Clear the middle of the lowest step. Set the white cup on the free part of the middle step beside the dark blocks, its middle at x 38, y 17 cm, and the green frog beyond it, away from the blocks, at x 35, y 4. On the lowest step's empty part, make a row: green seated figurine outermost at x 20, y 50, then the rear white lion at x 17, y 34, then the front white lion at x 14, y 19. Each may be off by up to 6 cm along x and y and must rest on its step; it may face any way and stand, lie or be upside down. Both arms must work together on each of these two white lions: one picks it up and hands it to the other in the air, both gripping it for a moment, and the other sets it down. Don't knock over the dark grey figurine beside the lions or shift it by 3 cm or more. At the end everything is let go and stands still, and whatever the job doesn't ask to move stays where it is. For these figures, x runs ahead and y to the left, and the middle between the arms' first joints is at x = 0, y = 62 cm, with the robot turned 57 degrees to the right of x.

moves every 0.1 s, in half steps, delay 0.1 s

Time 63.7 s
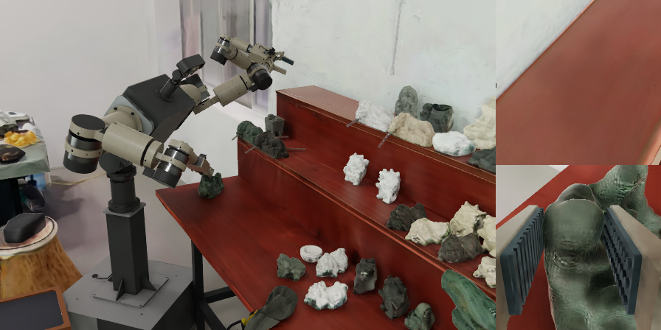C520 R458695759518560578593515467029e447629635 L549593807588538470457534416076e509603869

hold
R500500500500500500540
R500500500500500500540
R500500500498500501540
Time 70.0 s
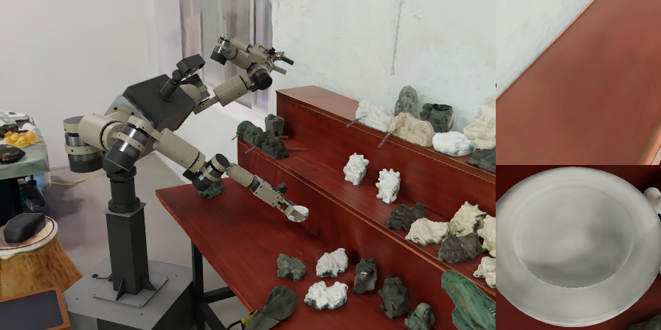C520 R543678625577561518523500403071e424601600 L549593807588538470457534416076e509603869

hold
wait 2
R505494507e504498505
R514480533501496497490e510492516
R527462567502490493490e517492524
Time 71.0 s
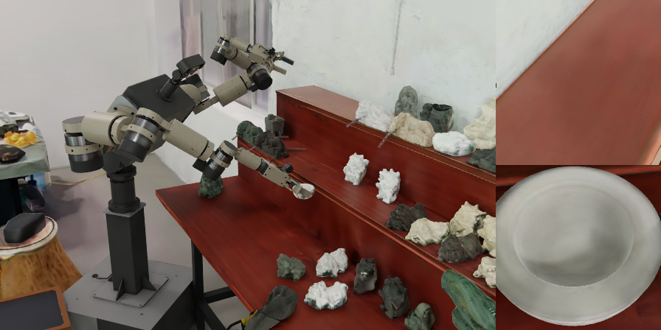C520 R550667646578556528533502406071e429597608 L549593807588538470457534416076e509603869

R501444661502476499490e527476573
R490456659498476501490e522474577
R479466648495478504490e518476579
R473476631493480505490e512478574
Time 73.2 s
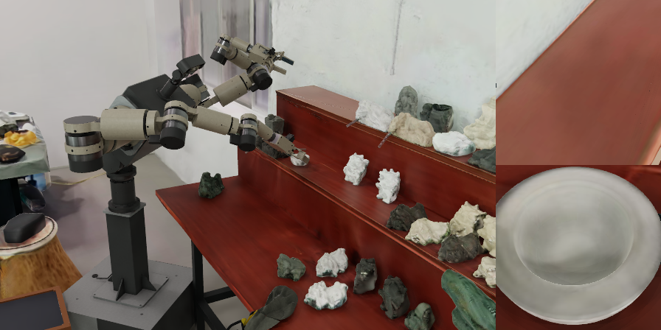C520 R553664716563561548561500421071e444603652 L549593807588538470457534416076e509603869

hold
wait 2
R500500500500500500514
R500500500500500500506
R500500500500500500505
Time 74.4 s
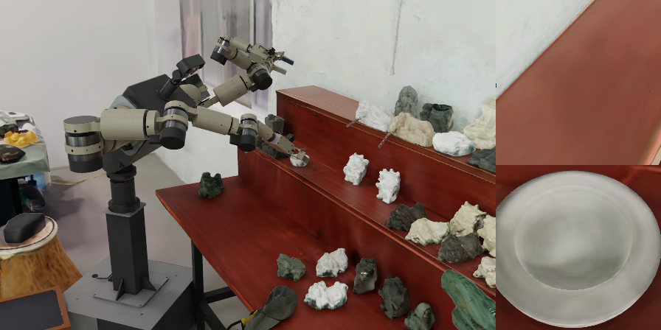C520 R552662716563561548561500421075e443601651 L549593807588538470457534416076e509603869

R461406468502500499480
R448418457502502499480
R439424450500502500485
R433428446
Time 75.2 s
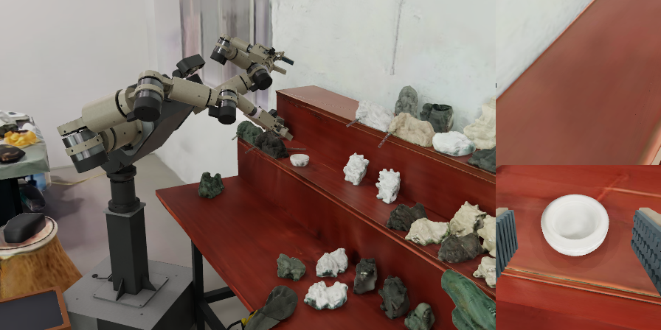C520 R536637703563561548560500420055e428576637 L549593807588538470457534416076e509603869

R513508476501504502500e505510490
R548534410501518504500e518532468
R582576321503534508500e529562440
R586626245503548514500e533590422
R561670195499558520500e529608415
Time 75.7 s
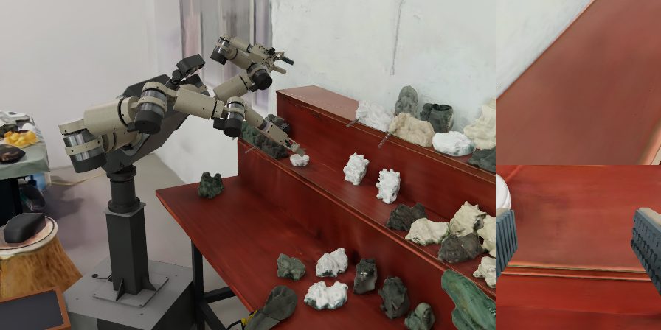C520 R548649675568564536544504410055e432586629 L549593807588538470457534416076e509603869

R524610315497534514500e514566450
R496618314495534515500e507566455
R472664236489548521500e501590440
R448662251487544522500e497586446
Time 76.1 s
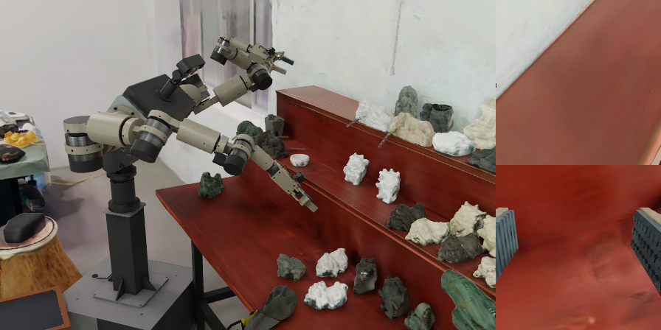C520 R552679624567573511512503401055e436603616 L549593807588538470457534416076e509603869

R455600348492528514500e495554468
R479540444498510505500e497520486
R495508491
hold
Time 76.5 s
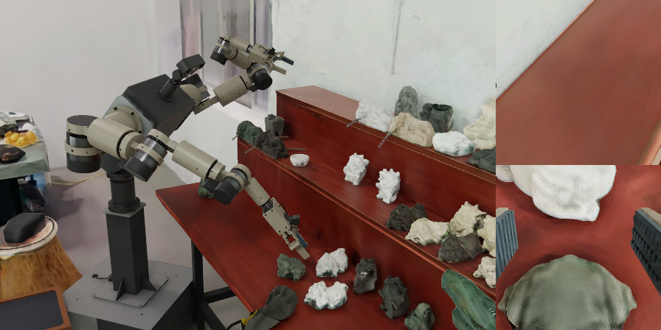C520 R545696597562579496496499400055e435614609 L549593807588538470457534416076e509603869

hold
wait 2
R508528497499500498500e505524502
R516580490498500494500e512568504
R511594490e513576506
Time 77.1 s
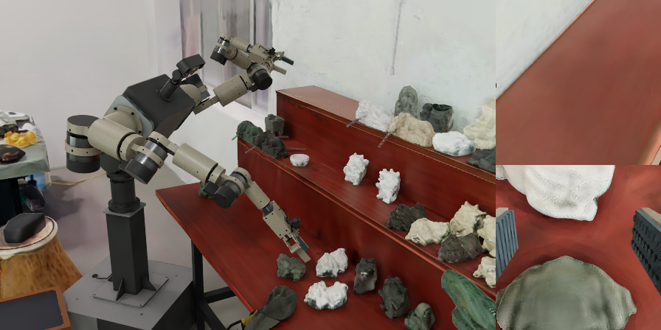C520 R547701596563577495496498400055e436617609 L549593807588538470457534416076e509603869

R501550496e506540504
R498512501
hold
hold
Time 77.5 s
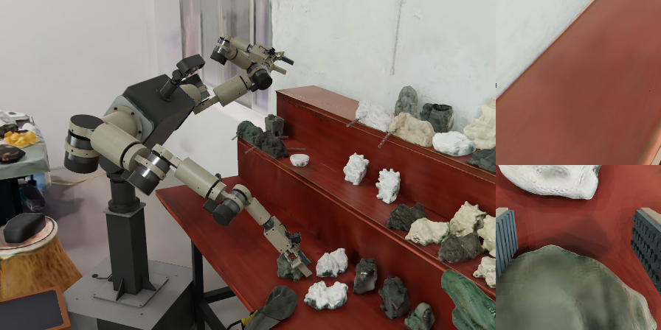C520 R547710595564577495495498400055e437625610 L549593807588538470457534416076e509603869

hold
R497498499e499494496
R487496500496498501500e492482490
R472494500495496504500e484468480
R456494497496494506500e477456472
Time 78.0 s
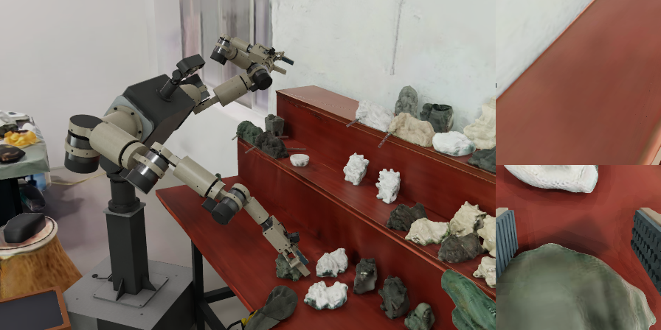C520 R545710595563578495497496400055e436622608 L549593807588538470457534416076e509603869

R441496496495494508500e469448469
R424498496495496508500e462442467
R411498496497496510500e455438465
R399502498500496511500e452442467
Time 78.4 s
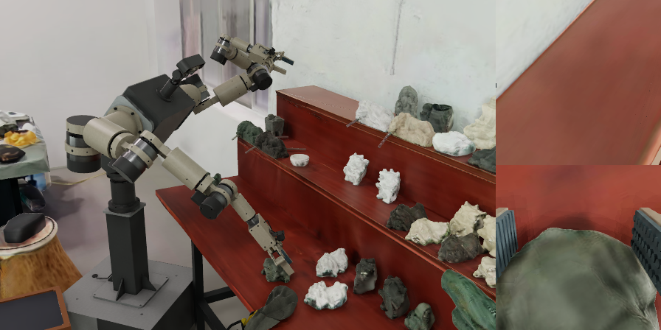C520 R534709595559580495500493400055e430613602 L549593807588538470457534416076e509603869

R399504503502500510500e450448469
R403504508503500509500e452454473
R415502512505500507500e456462480
R434502511504502505500e467472484
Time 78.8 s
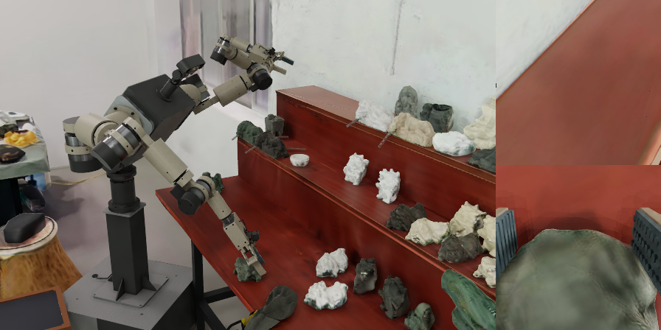C520 R512710596553585496503494400055e420602596 L549593807588538470457534416076e509603869

R462500507e479484490
R486500503e492494496
hold
hold
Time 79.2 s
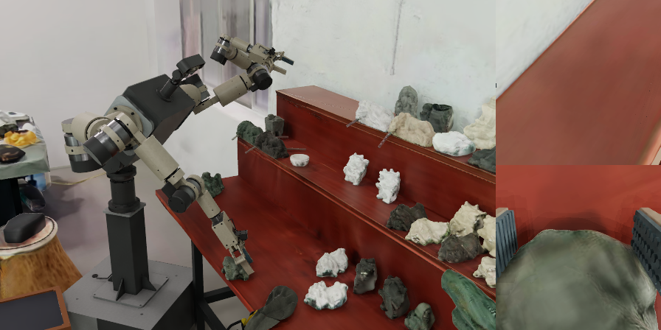C520 R503710598551586497502496400055e415598594 L549593807588538470457534416076e509603869

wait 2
R487500500e492496495
R467498502e480486492
R464498500e478484493
R482498498e489492498
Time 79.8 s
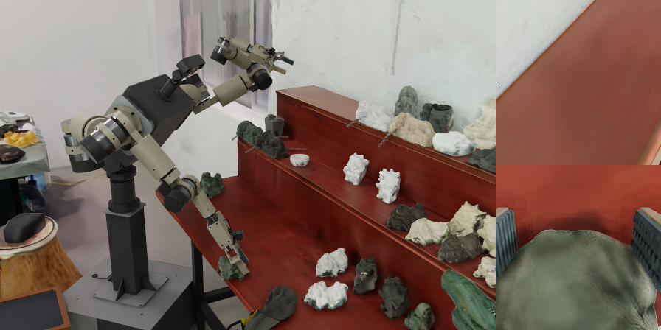C520 R499710598551586497502496400055e413596593 L549593807588538470457534416076e509603869

hold
hold
hold
hold
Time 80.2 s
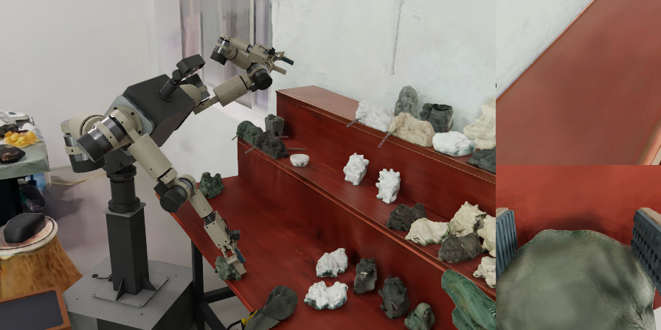C520 R498710598551586497502496400055e411594593 L549593807588538470457534416076e509603869

R501452502
R501404502
R481394488499500498521
R457400475499500498521
R438414465500500500515
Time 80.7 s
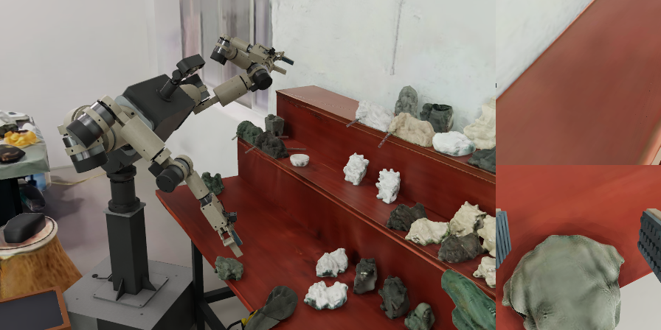C520 R494692596551586498502496400067e403584594 L549593807588538470457534416076e509603869

R426428461
R458462477
R492488495
R500500500
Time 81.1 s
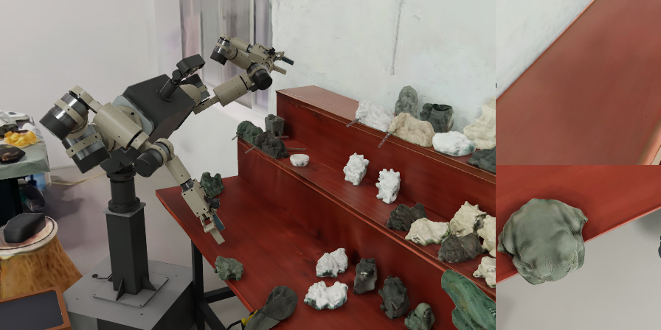C520 R483681591551586498502496400076e388578592 L549593807588538470457534416076e509603869

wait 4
R497504503502500499500e499502498
R492514514507502502500e500508494
R486530526517504506500e503518486
R481542541526504507500e503526480
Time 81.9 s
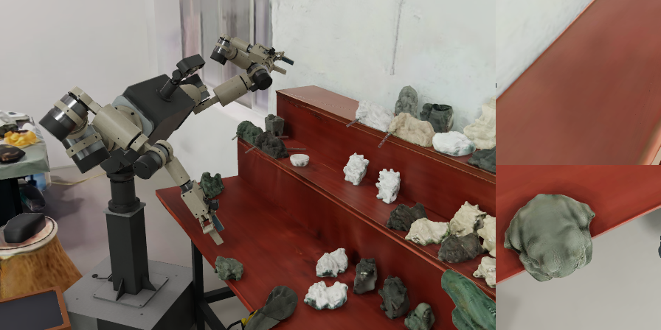C520 R482683593550587501501501400076e388579591 L549593807588538470457534416076e509603869

R474548552531504510500e502534476
R469550560538506512500e500540470
R467548567542510510500e497546469
R468544569546512509500e493550469
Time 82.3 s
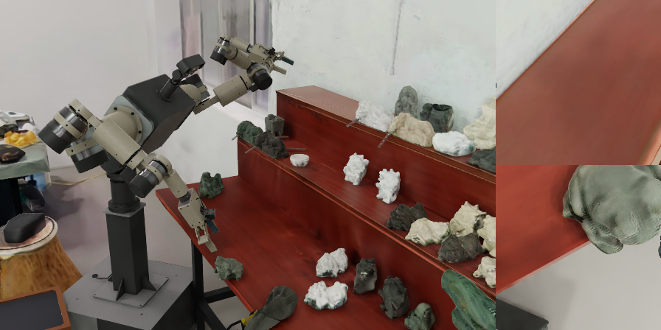C520 R476693605544587522496526404076e388587586 L549593807588538470457534416076e509603869

R470534564550514507500e490552467
R474524556550518507500e485554469
R480516544551520505500e481552471
R487508528549524501500e476550475
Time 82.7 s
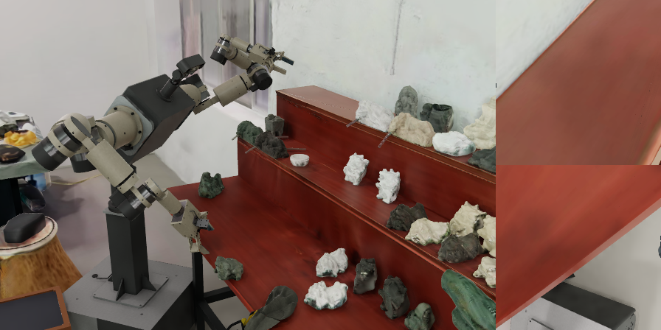C520 R471699619544576548484559421076e385598579 L549593807588538470457534416076e509603869

R493504509544528499500e470546477
R497500491540532498500e467542480
R498498471537534495500e467534484
R498500454530536493500e466528489
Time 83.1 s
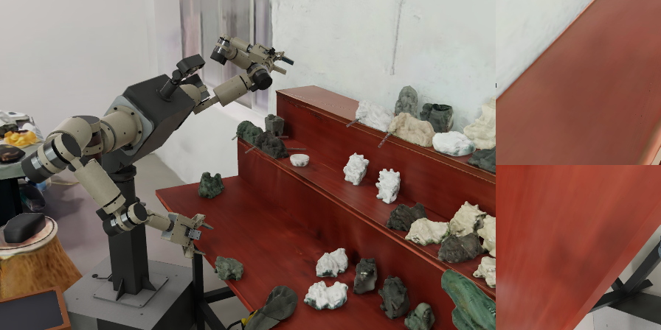C520 R470699619557557559471581449076e379607574 L549593807588538470457534416076e509603869

R497504439524536496500e467524491
R494504432519536495500e468518493
R490508425513534495500e471512496
R487508428509530497500e475508496
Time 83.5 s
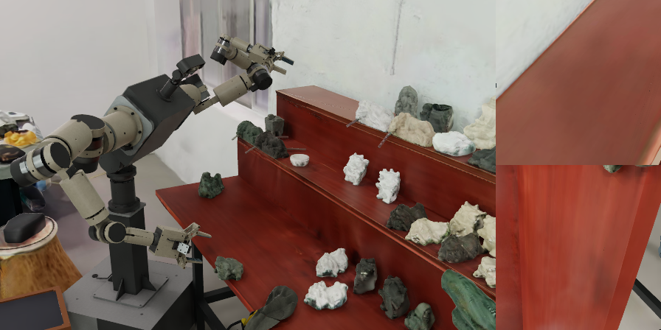C520 R469699606575544550465590473076e372612573 L549593807588538470457534416076e509603869

R486508433506528498500e478504499
R486508443504522499500e483502500
R487506460502516499500e489502500
R493506475500510500500e494500500
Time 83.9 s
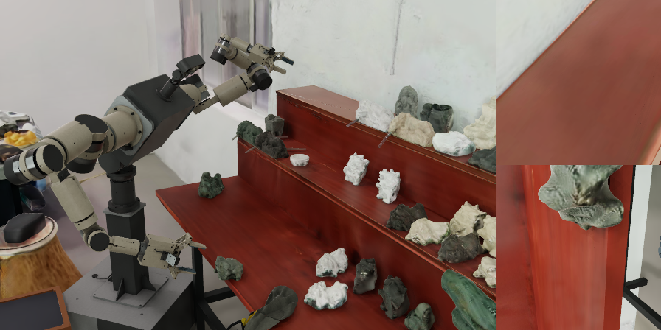C520 R467700593584541537463591483076e368613572 L549593807588538470457534416076e509603869

R497502491e498502501
hold
hold
hold
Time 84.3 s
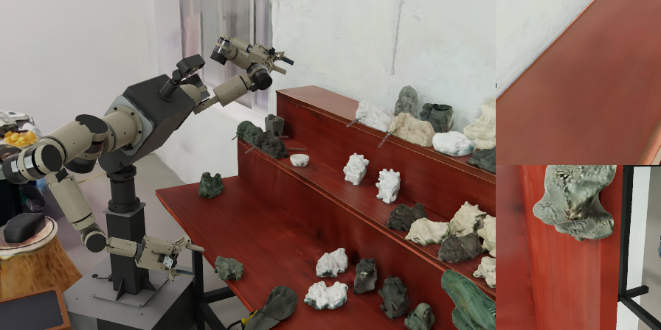C520 R466701590585541534462591484076e368613572 L549593807588538470457534416076e509603869

hold
R522510507e518512498
R568530524e558534496
R599544543e584550497
R578536544e569544503
R532516524e530520502
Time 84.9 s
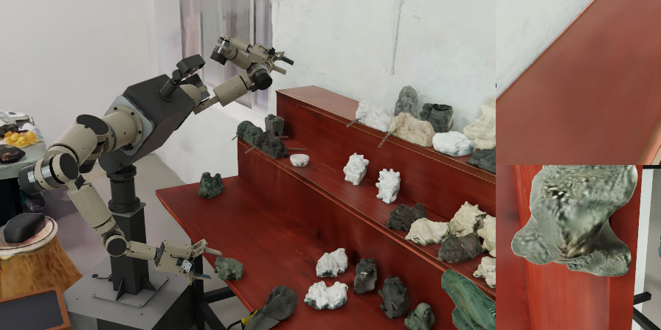C520 R480707596585541534462591484076e378619572 L549593807588538470457534416076e509603869

R506502506
hold
hold
hold
R500500500500500500460
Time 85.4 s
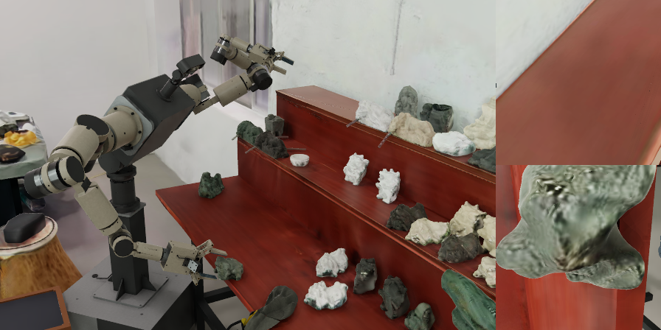C520 R483708598585541534462591484076e381621572 L549593807588538470457534416076e509603869

R500500500500500500460
R500500500500500500460
R500500500500500500460
R500500500500500500460
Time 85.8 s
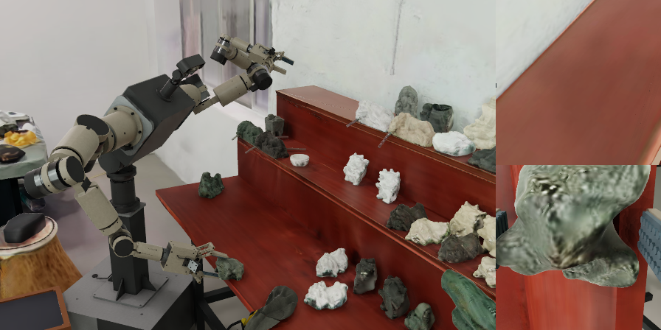C520 R483709598585541534462591484060e381621572 L549593807588538470457534416076e509603869

R500500500500500500460
R500498500
R502496499
R504482501
R508470504
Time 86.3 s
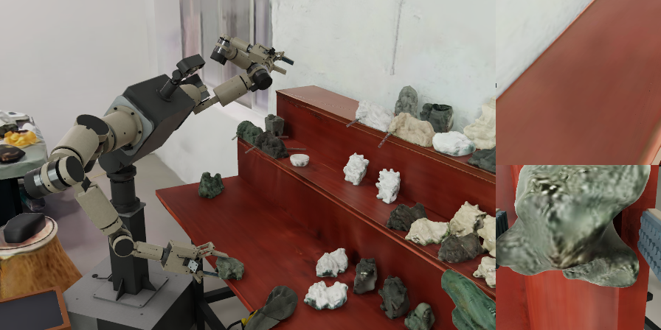C520 R483708598584541534462591484060e381620572 L549593807588538470457534416076e509603869

R513452506
R515436507
R510458503
R504486499
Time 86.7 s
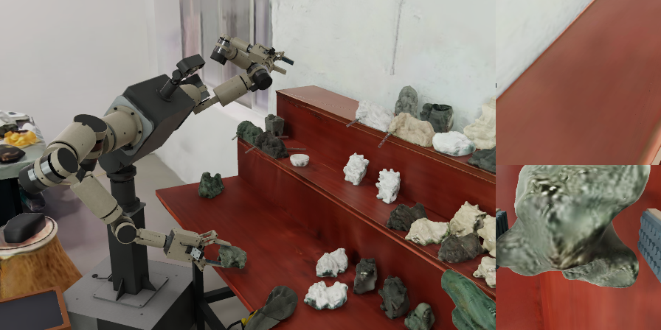C520 R485698599584541534462591484060e377615572 L549593807588538470457534416076e509603869

hold
hold
R507498502e504500501
R525494506e516500503
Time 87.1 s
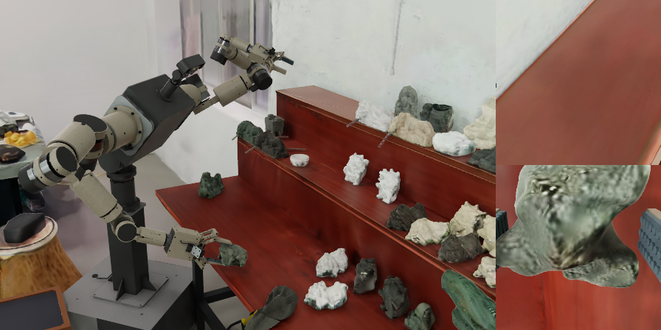C520 R486697599585541534462591484060e377615572 L549593807588538470457534416076e509603869

R551486511499500504490e531498504
R573474518500500506490e543494508
R592458524499502504490e555488512
R604446534498502507490e566480518
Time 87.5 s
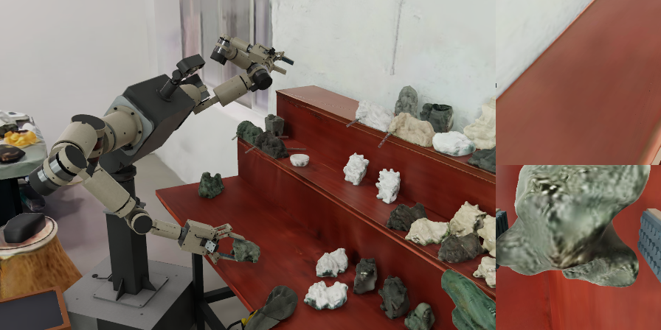C520 R498694601583544533458590485060e385614574 L549593807588538470457534416076e509603869

R610428545498502507490e572470527
R610410556498504507490e575458537
R602398569498504507490e574448545
R591388580496504508490e569440554
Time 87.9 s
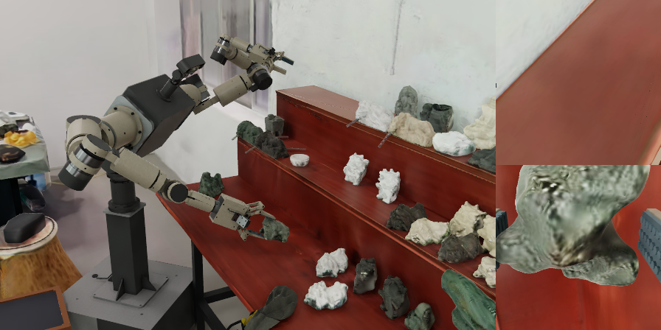C520 R520679611581551530452586485060e400607580 L549593807588538470457534416076e509603869

R574384586497504510490e562434560
R557384592495504508490e552430566
R539388596495504508490e544424573
R521400588495506508490e532432571
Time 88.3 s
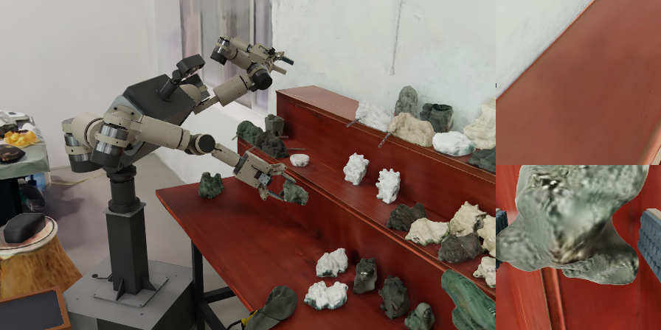C520 R534655629578558525444582485060e412593593 L549593807588538470457534416076e509603869

R509414582496504508490e521442563
R501432568496502506490e514454555
R498450552497502503490e507466542
R498470530e503480525
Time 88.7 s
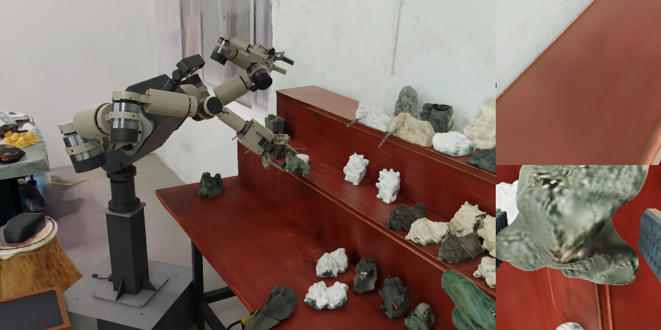C520 R536639645575563521439578485060e416582605 L549593807588538470457534416076e509603869

R500488511e502492510
hold
hold
hold
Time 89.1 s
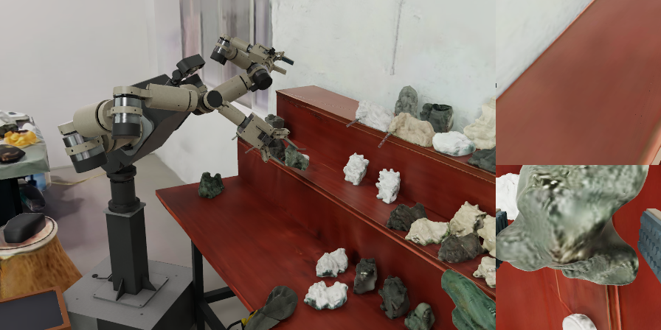C520 R536637647575563520439578485060e417580609 L549593807588538470457534416076e509603869

hold
R506504506498502501490e509498512
R527518522497504503490e531504533
R549536546497506503490e555514559
R562548571499508503490e570524581
R566552593499506503490e573532601
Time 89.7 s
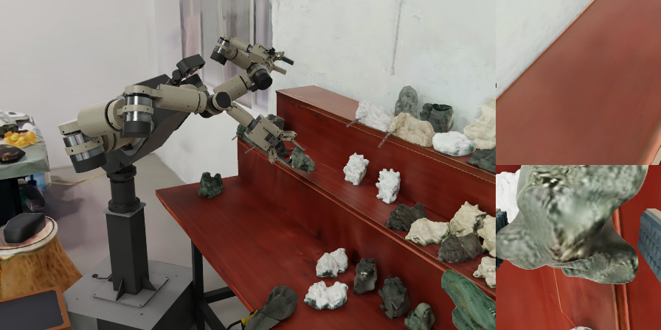C520 R543642654575565516437576486060e425582617 L549593807588538470457534416076e509603869

R564548611498506501490e569538613
R554540619499506498490e556540614
R538530616501504497490e540538603
R524518595501502497490e523530581
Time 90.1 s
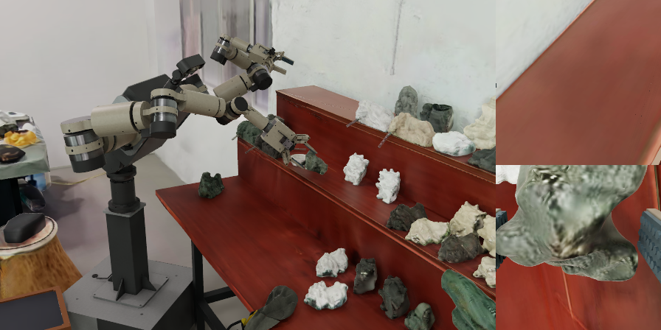C520 R556651677576564512437577489060e438589639 L549593807588538470457534416076e509603869

R514510561e511518549
R504504524e502504518
R499502504
hold
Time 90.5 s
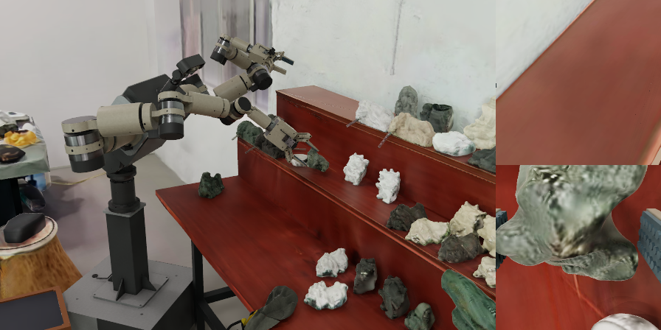C520 R559653687576564512437577489060e441593649 L549593807588538470457534416076e509603869

hold
hold
R500510500501500497490e499500498
R500532500e501506497
R501538497e504512501
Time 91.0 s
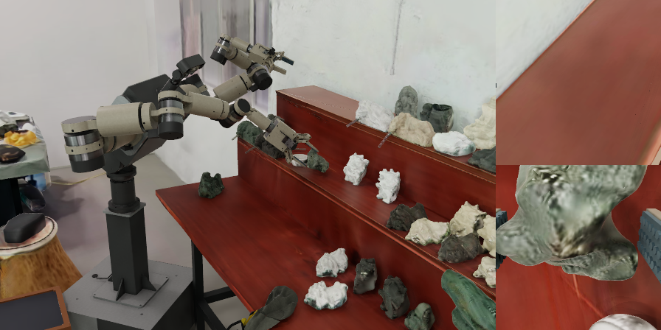C520 R559654688577563513438578490060e441593649 L549593807588538470457534416076e509603869

R499520498e503508501
R500504500
hold
hold
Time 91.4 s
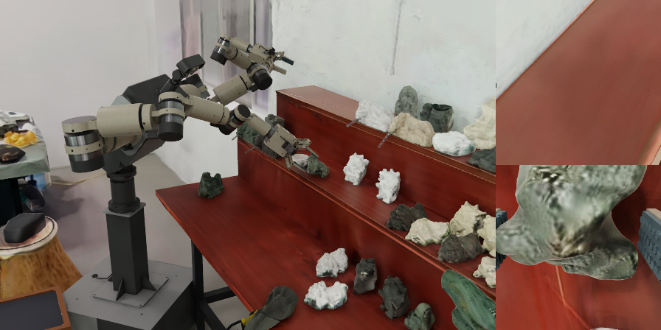C520 R559658687577563512438578490060e441594649 L549593807588538470457534416076e509603869

hold
hold
R500500500500500500516
R500500500500500500516
R500500500500500500515
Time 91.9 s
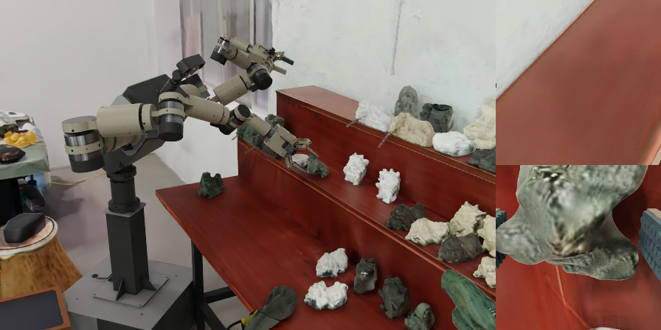C520 R559658687577563512438578490066e441594649 L549593807588538470457534416076e509603869

hold
hold
hold
hold
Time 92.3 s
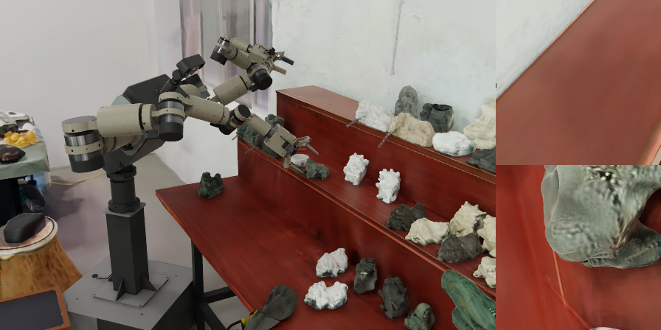C520 R559658687577563512438578490075e441594649 L549593807588538470457534416076e509603869

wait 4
R494492500e497492497
R483474500e488472490
R467452497500498500500e472450482
R450438493e458430477
R438436487e446422475
